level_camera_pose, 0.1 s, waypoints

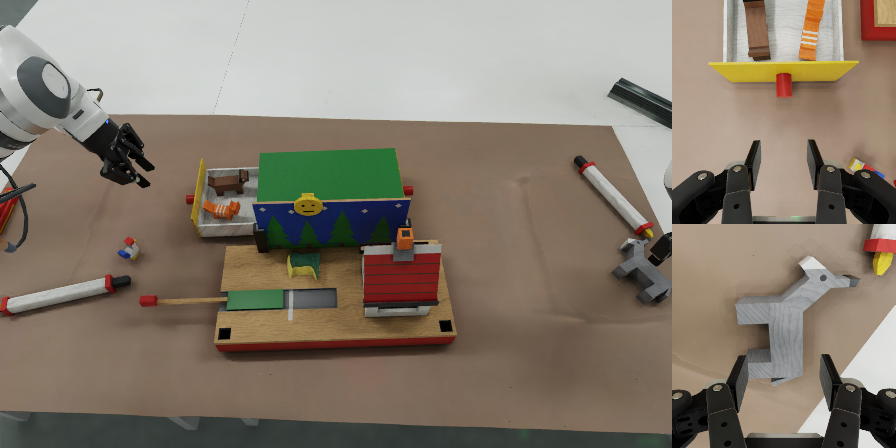R 656 733 440, 2 100 -3, 90 -1 43, 58. L -408 697 616, 36 93 1, 4 -1 -100, 45. Camera 827, 0 82 57, 100 0 0
R664683360502600497590499543058 L398674404536593501504499400045

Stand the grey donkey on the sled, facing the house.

R664688360500600500590500544058 L398675404537593501504500400044
